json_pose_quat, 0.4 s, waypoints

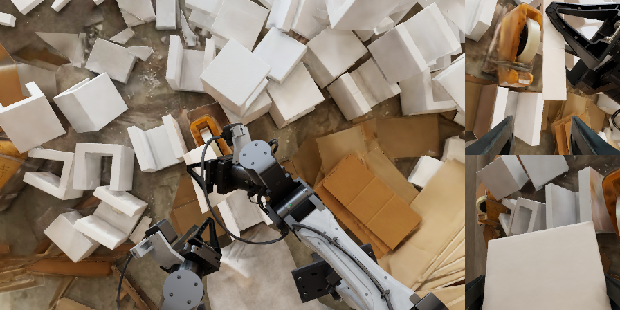R 352 -8 258, 48 67 -56, 1 -65 -76, 83. L 234 37 313, 61 -41 -68, 17 -77 62, 43. Camera 301 -51 970, 7 -3 -100, -33 -94 0
{"right": {"position": [0.352, -0.008, 0.258], "rotation": [0.409, -0.879, 0.098, -0.226], "gripper": 0.083}, "left": {"position": [0.234, 0.037, 0.313], "rotation": [0.287, 0.897, 0.186, 0.280], "gripper": 0.043}}

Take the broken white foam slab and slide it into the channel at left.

{"right": {"rotation": [0.409, -0.879, 0.098, -0.227], "gripper": 0.042}, "left": {"position": [0.240, 0.039, 0.325], "rotation": [0.297, 0.885, 0.187, 0.307]}}
